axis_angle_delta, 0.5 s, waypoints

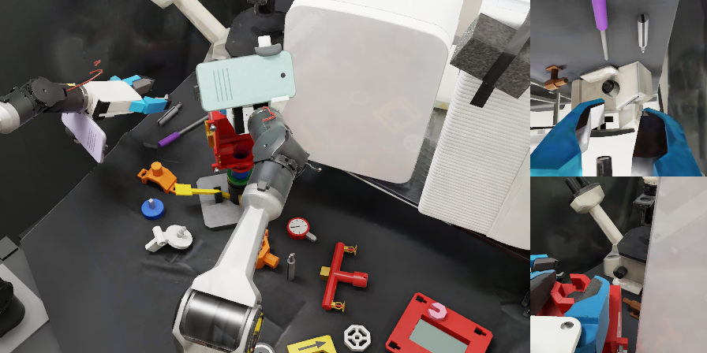R 491 21 327, 65 67 -35, 72 -70 2, 43. L 541 273 144, 81 -14 -57, 21 97 6, 38. Camera -191 -482 1119, 53 34 -78, 54 -84 0

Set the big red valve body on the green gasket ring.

right position: -0.1 0.3 -1.0; rotation: -0.27 0.81 0.53 0.9; gripper: 0.0
left position: 0.0 0.0 0.0; rotation: -0.25 0.97 -0.06 0.1; gripper: 3.9
